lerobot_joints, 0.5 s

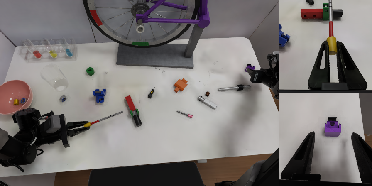R joints -31 124 -63 -23 21 -16, 460 -537 47, 79 -7 -61, -8 -100 0, 54. L joints 2 109 -13 -53 -72 44, 256 180 76, 24 -95 -21, -97 -25 2, 14. Camera 87 -3 696, 42 -3 -91, -7 -100 0
{"right_j1.pos": -30.8, "right_j2.pos": 123.6, "right_j3.pos": -62.6, "right_j4.pos": -23.4, "right_j5.pos": 20.8, "right_j6.pos": -15.7, "right_grip.pos": 55, "left_j1.pos": 1.8, "left_j2.pos": 108.9, "left_j3.pos": -13.2, "left_j4.pos": -52.6, "left_j5.pos": -72.2, "left_j6.pos": 43.7, "left_grip.pos": 15}

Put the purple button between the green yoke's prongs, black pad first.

{"right_j1.pos": -29.7, "right_j2.pos": 127.6, "right_j3.pos": -63.3, "right_j4.pos": -27.1, "right_j5.pos": 19.6, "right_j6.pos": -14.6, "right_grip.pos": 46, "left_j1.pos": 1.8, "left_j2.pos": 108.9, "left_j3.pos": -13.2, "left_j4.pos": -52.7, "left_j5.pos": -72.2, "left_j6.pos": 43.7, "left_grip.pos": 0}
